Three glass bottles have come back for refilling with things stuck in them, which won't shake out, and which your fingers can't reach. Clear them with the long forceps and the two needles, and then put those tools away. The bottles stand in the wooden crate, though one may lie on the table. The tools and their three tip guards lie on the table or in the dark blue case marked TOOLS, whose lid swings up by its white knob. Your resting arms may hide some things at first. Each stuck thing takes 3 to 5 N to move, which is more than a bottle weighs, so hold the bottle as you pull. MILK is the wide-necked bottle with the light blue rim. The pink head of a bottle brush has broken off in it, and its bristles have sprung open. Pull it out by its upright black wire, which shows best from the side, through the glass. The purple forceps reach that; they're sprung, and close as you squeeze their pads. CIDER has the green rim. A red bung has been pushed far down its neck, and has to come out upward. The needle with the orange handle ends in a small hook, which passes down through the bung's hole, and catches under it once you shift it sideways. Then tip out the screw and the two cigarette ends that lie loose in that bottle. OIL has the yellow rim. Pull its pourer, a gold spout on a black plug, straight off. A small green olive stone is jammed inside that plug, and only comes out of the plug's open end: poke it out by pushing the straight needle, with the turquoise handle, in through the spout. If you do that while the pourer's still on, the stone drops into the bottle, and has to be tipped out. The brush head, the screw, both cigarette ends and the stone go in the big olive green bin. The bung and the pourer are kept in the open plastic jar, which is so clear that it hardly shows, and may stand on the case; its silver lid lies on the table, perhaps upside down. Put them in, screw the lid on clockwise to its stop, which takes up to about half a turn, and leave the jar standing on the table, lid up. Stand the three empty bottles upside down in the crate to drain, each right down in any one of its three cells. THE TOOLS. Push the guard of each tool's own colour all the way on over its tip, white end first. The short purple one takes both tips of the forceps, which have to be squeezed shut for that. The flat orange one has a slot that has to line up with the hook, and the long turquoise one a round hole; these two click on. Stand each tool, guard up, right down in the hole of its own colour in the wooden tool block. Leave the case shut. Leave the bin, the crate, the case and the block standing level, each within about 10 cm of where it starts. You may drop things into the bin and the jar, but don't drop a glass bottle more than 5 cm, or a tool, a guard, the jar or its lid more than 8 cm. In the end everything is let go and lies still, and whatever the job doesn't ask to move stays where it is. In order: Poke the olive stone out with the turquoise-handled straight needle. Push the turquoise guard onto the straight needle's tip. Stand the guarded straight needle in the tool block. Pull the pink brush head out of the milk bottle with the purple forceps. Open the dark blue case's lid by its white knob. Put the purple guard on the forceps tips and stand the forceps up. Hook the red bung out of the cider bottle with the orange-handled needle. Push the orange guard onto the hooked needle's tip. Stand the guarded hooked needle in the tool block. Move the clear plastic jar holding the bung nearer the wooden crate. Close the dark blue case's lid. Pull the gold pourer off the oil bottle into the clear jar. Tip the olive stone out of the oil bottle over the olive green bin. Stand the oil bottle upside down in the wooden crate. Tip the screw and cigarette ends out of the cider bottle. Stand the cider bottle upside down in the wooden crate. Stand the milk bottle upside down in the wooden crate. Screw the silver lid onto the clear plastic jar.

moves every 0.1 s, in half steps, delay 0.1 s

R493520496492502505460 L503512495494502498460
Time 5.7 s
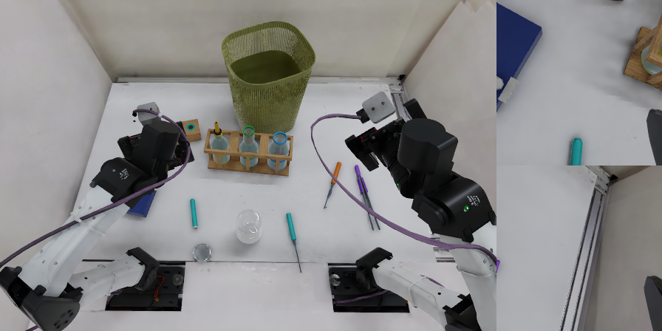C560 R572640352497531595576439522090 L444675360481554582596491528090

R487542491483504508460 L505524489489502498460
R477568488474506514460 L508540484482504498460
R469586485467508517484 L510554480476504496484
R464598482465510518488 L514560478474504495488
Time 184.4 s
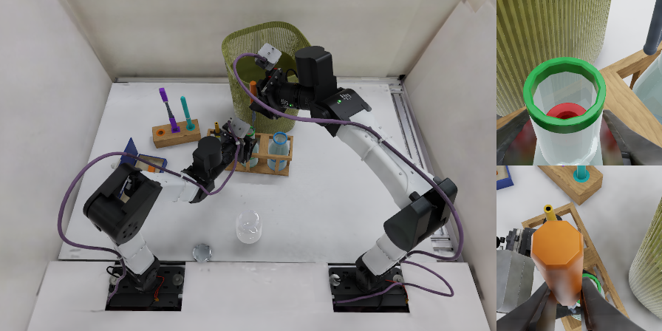C560 R500655384419538545549501587015 L501700391560508580580500440034

R487504527507498504490
R489504524507498504490
R490516522
R491522518
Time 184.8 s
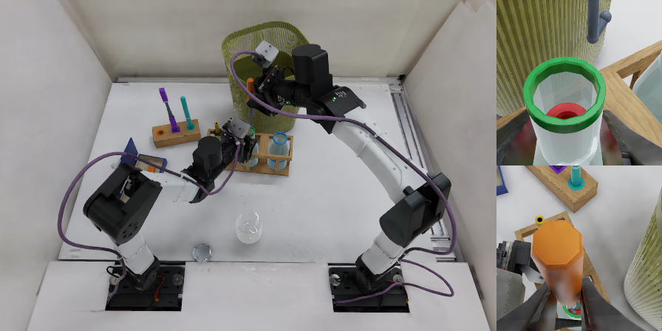C560 R498656386419537546550501587015 L501700391560508580580500440034

R493522515
R495524511
R496532509
R497534508
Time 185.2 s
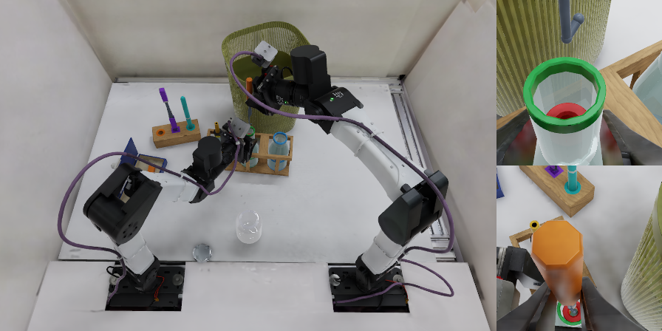C560 R498657387419536547550500587015 L501700391560508580580500440034

R497530505
R497526505
R498520503
R498516503
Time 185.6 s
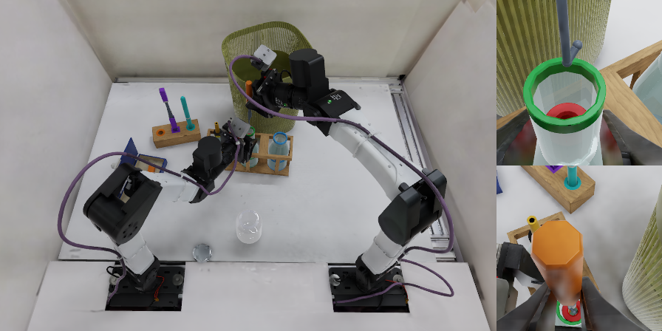C560 R498659388419536546550500587015 L501700391560508580580500440034

R498516503
R499512502
R499512502
R499512502
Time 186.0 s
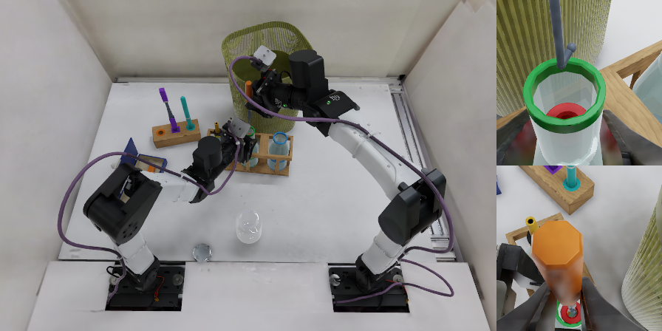C560 R498660388419536546550500587015 L501700391560508580580500440034

R500506500
hold
hold
hold
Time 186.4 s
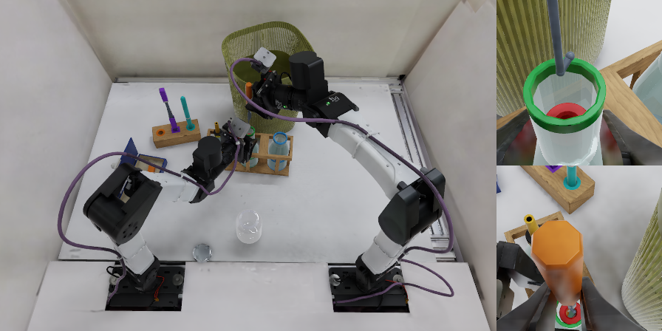C560 R498661388418535546549500587015 L501700391560508580580500440034

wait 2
R500506500
R500512500
R500520500
R500524500
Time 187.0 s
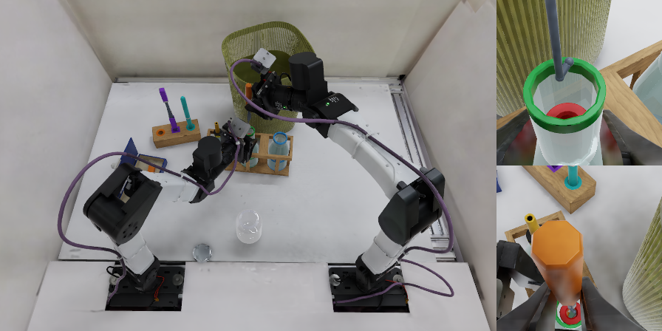C560 R497663388418536545549500587015 L501700391560508580580500440034

R500518500
R500512500
R500504500
R500504500
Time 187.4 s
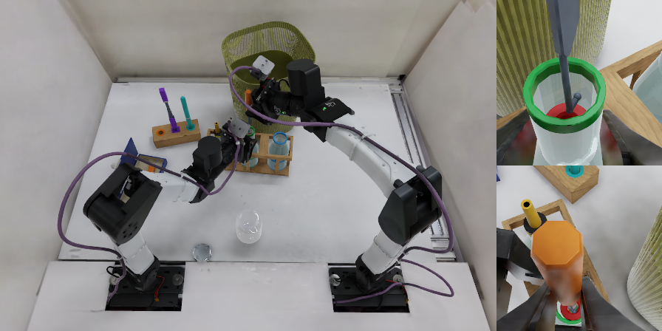C560 R497669388419537545549501587015 L501700391560508580580500440034

R500502500
R502498501505502503490
R502496501505502503490
R500496500505500503490
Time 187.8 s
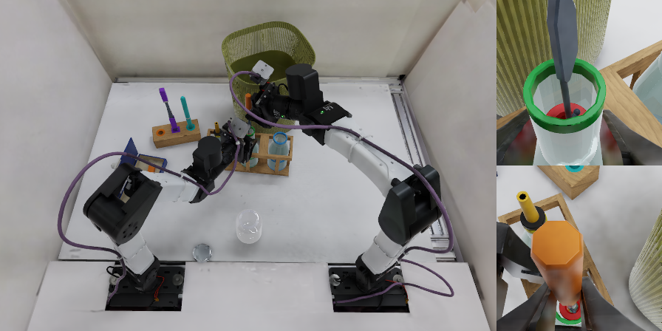C560 R497672388419537545549501587015 L501700391560508580580500440034

R501490498
R501486498
R503482499
R501482498
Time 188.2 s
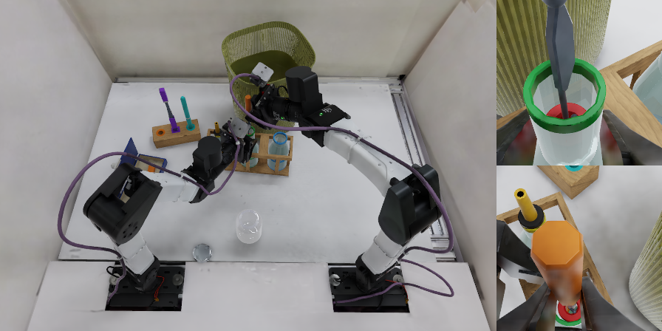C560 R497672388419537545549501587015 L501700391560508580580500440034

R504484498
R502484497
R502486497
R502486497
R501490498
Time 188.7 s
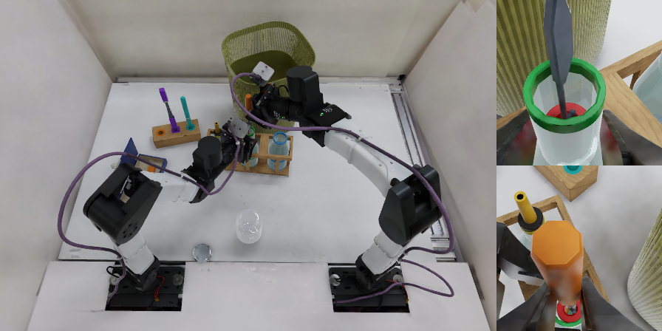C560 R497671388418536545549500587015 L501700391560508580580500440034

R501496498
hold
hold
hold
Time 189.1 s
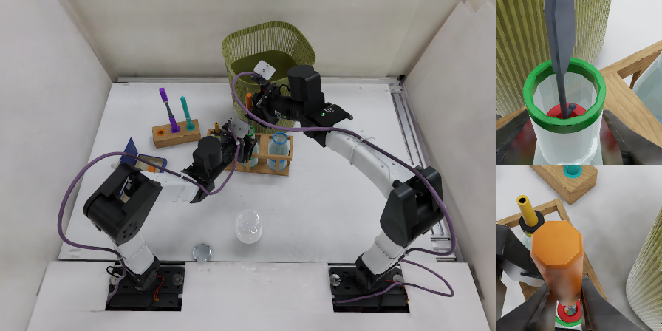C560 R498670388418535545549500587015 L501700391560508580580500440034

hold
R495506497
R492508495
R492506495
R492502497
R496500499
R496500499
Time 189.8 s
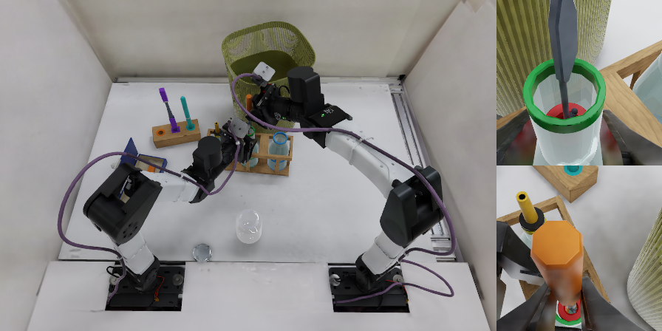C560 R498671388418535546549500587015 L501700391560508580580500440034

R496500499
R496500499
hold
R497502498
R497500498
R497500498
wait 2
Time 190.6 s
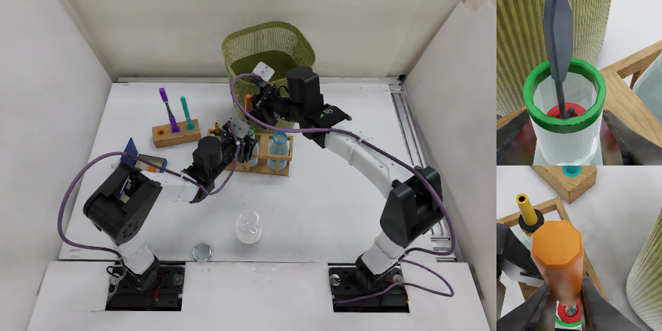C560 R497671388419535546549499587015 L501700391560508580580500440034

hold
R500502500
R500506500
R500510500
R498516499
R498518499
R498518499
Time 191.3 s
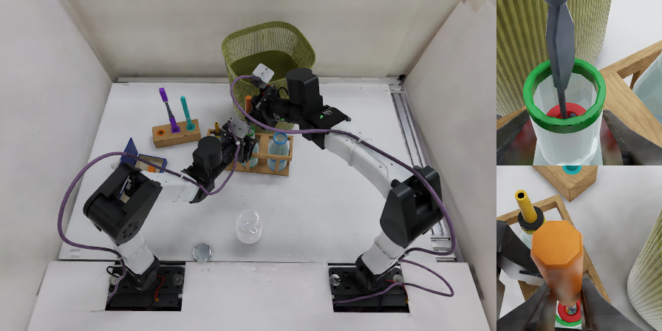C560 R497673388419536546549500587015 L501700391560508580580500440034

R499514502
R499510502
R499504502
hold
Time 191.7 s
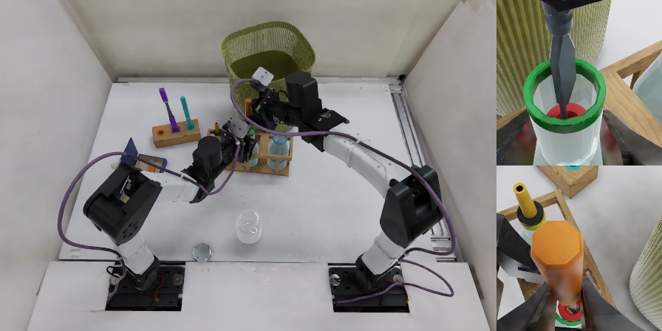C560 R497675388419536546549500587015 L501700391560508580580500440034

hold
hold
hold
hold
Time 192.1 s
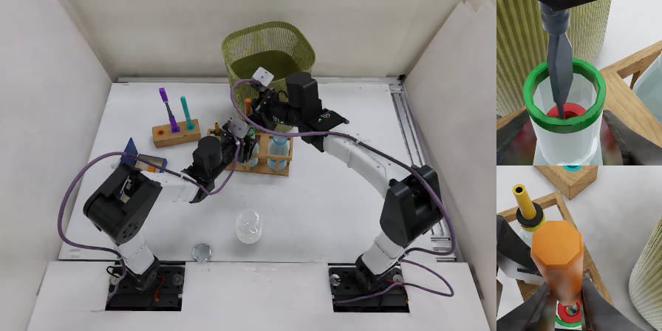C560 R497675388419535546549500587015 L501700391560508580580500440034

R500508500
R500514500
R500524500
R500530500
R499526502
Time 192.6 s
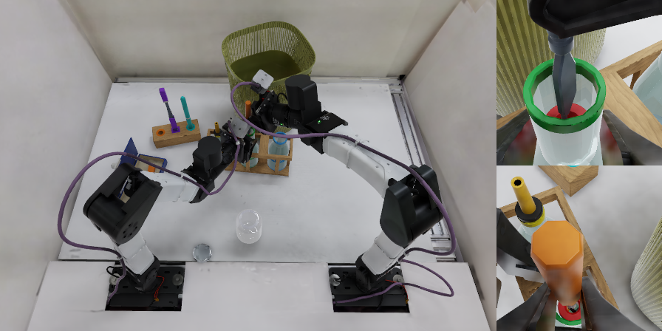C560 R497678388419536546549500587015 L501700391560508580580500440034

R499522502
R498512503
R498506503
R505502508
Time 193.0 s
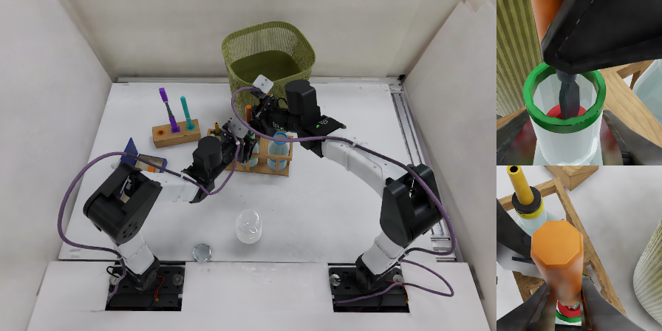C560 R497680388419535546549500587015 L501700391560508580580500440034

R511504509
R515506510 L500510500498500503490
R518506509 L499520497495500504490
R513502506 L498530496491500506490
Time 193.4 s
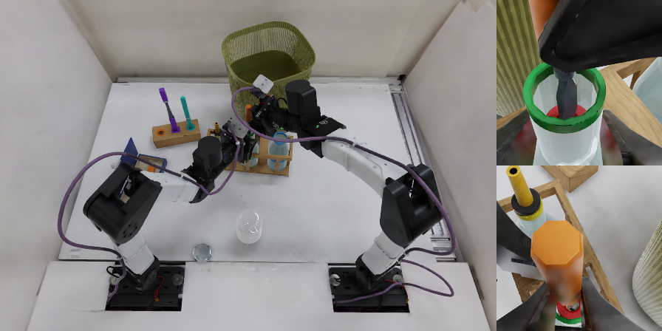C560 R498681388419535546549500587015 L501700391560508580580500440034

R512496508 L496538495489500510490
R511488505 L496538495490500508490
R509480504 L496538495490500508490
R513472506 L496538495490500508490
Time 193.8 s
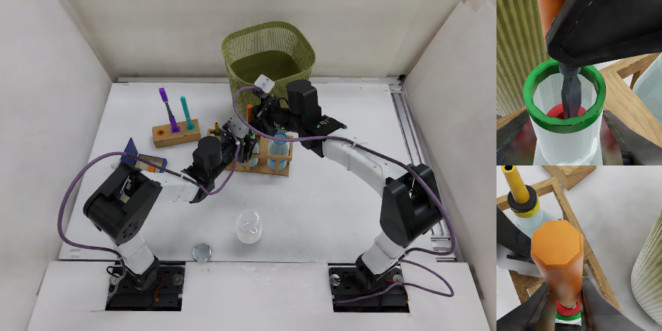C560 R498681388419535546550500587015 L501700391559508580580500440034

R514464504 L496538495490500508490
R514452504 L496538495490500508490
R514448504 L496538495490500508490
R513446502 L496536495489500510490
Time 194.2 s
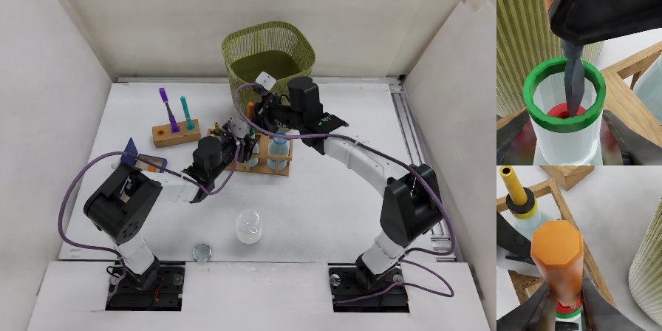C560 R499678389419536546550501587015 L501700391559508580580500440034

R512444500 L496536495489500510490
R511436502 L494538494489500510490
R511432502 L493536496489500510490
R511430502 L494536494489500510490
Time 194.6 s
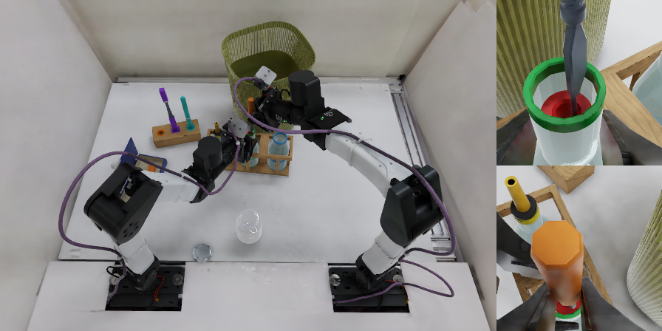C560 R499673389419537546550501587015 L501700391560508580580500440034

R511432502 L494536494490500508490
R507432500 L495536492490500508490
R504434498 L494536494490500508490
R504434498 L497530493491500506490
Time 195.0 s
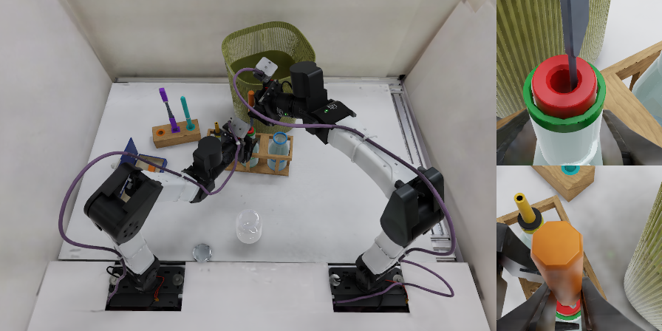C560 R499666388419536546549501587015 L501700391560508580580500440034

R502438497 L496524495492500505490
R506462499 L496524495492500505490
R506474499 L496520495494500506490
R507484500495498497490 L498516496495500504490
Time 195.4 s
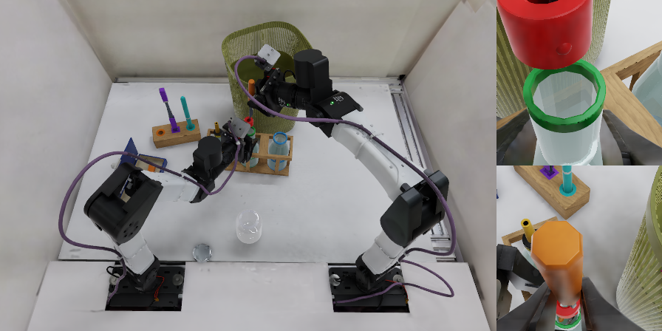C560 R499658388418533547549499587015 L501700391560508580580500440034

R506484502495498497490 L498514496
R503484502 L498512496
R502494504495498497490 L498510496
R502494504493498496490 L499504497499500502490
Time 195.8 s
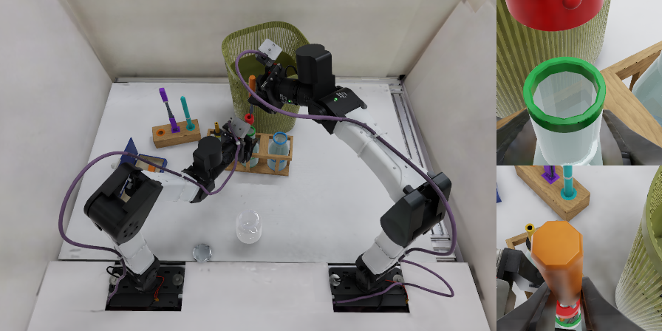C560 R500653388418532547549498587015 L501700391560508580580500440034

R501496506493498496490 L498498499
R500498507493498496490
R500506507493498496490
R500514507493498496490
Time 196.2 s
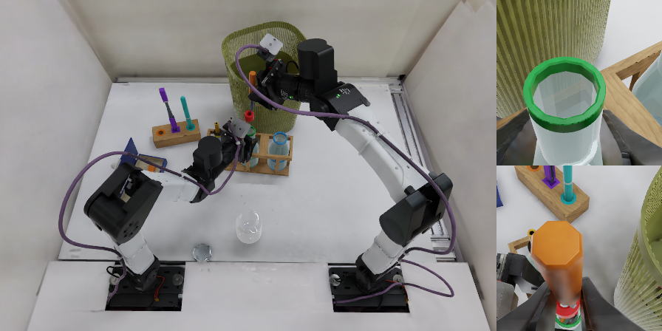C560 R500650388418532547549498587015 L501700391560508580580500440034

R500518507493498496490
R500518507493498496490
R500516507495498497490
R500514507495498497490
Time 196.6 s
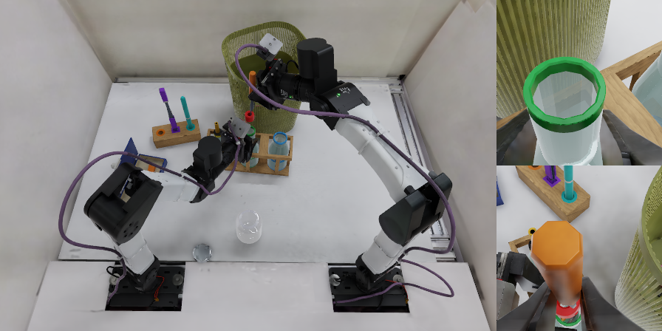C560 R499652388418534547549499587015 L501700391560508580580500440034

R501508503
hold
R501494498
R502494501
